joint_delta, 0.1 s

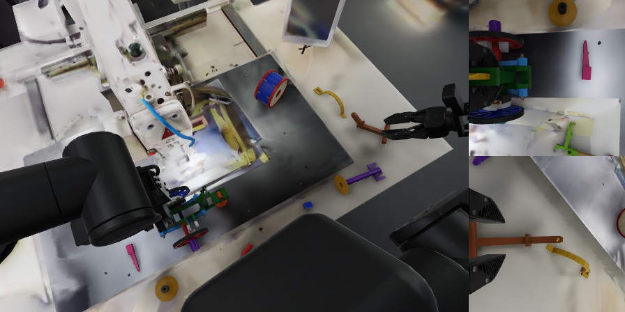R joints 8 -93 68 -59 -90 -47 53, 273 -628 22, 55 44 -71, 62 -78 -1, 42. L joints -121 29 -116 -127 -82 -66 3, 313 109 118, 2 -1 -100, 100 -1 2, 16. Camera 137 14 757, 35 -19 -92, -47 -88 0

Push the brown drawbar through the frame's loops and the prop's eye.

R498503496502506504498489 L500500500500500500500484
